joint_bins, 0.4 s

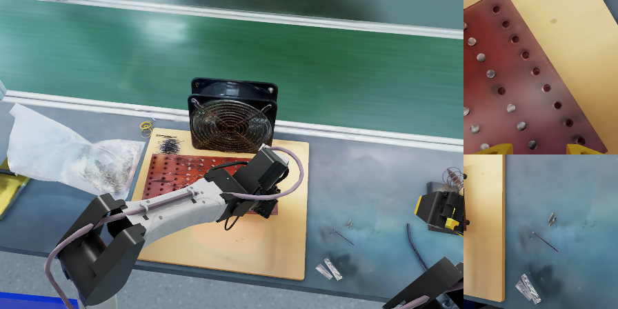R joints -49 99 96 -90 -40 -42, 279 -385 226, 47 46 -76, 0 -86 -52, 94. L joints -43 103 72 -25 -11 -14, 354 -52 107, 54 -23 -81, -42 -91 -2, 24. Camera -116 -44 968, 54 7 -84, 13 -99 0

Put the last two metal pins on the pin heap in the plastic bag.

128 128 128 128 128 128 255 110 158 166 116 130 124 63
